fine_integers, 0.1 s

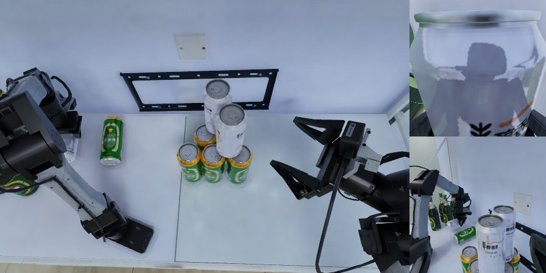R 239 -45 367, 17 98 10, 99 -17 -2, 98. L 192 600 59, -12 13 -98, 45 -87 -17, 66. Camera -1 3 787, 42 21 -88, 37 -93 -5
23872,-4482,36730,-12632,-10441,-13736,9790,19184,60046,5900,-28974,-7121,1221,6633

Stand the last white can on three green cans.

23908,-4466,36615,-12656,-10432,-13697,9818,19691,61028,8451,-28426,-7165,328,2519
